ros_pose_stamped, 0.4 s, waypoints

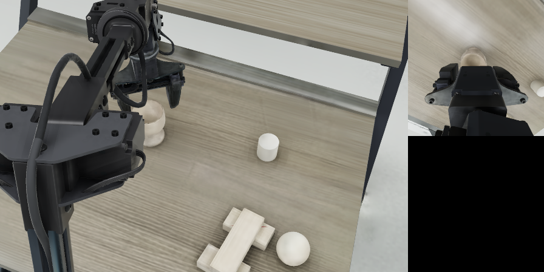R 365 116 84, 2 0 -100, 61 -79 1, 56. Camera -20 -124 593, 56 23 -80, 38 -92 0
pose: {position: {x: 0.3650, y: 0.1164, z: 0.0836}, orientation: {x: 0.947, y: 0.320, z: 0.007, w: 0.004}}
gripper: {position: 0.0556}

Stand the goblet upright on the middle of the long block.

pose: {position: {x: 0.3662, y: 0.1233, z: 0.0779}, orientation: {x: 0.949, y: 0.316, z: 0.005, w: 0.004}}
gripper: {position: 0.0559}
